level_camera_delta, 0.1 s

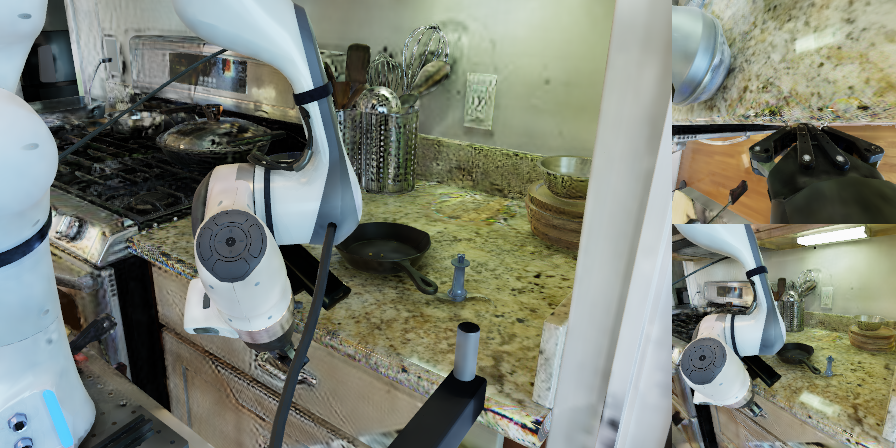R -84 492 712, 4 78 62, 70 42 -58, 0. Camera 415, 0 38 93, 100 0 0

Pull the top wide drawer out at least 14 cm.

R505502510500500501500
